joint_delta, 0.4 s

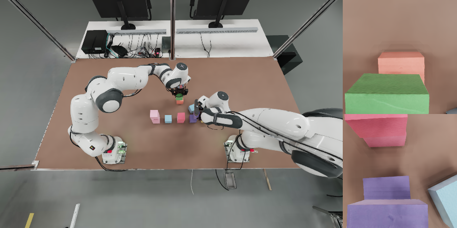R joints 3 -20 57 -161 52 153 -74, 229 -201 112, 2 21 -98, 100 -4 1, 54. L joints -38 37 -21 -89 13 123 -62, 403 -46 130, -3 -1 -100, -1 -100 1, 54. Camera -110 30 1031, 36 0 -93, -1 -100 0

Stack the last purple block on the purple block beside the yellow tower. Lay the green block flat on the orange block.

R494583523520493568486460 L478547517541528506474459
